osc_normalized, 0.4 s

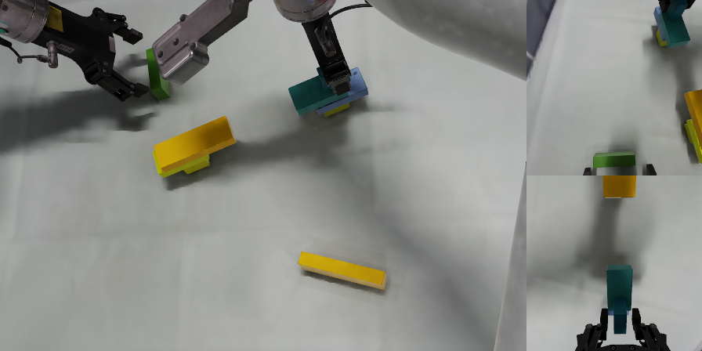R 492 -77 87, 1 -2 -100, 92 40 0, 29. L 523 172 64, 11 -39 -91, -96 -27 0, 69. Camera 154 -199 710, 32 27 -91, 10 -96 -25

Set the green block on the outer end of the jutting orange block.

[-0.103, -0.009, 0.325, 0.026, 0.011, -0.120, 0.15, 0.047, -0.049, -0.139, 0.000, 0.000, 0.000, -0.99]
